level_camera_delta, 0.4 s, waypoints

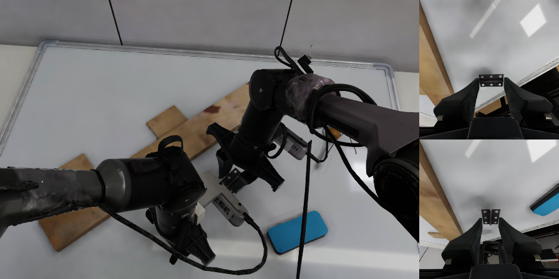R 44 634 271, -25 94 -25, 71 0 -71, 32. L -58 634 164, -7 100 -6, 67 0 -74, 48. Camera 704, 0 87 49, 100 0 0

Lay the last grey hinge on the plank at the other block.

R473490530500525500492 L438487529500511502490
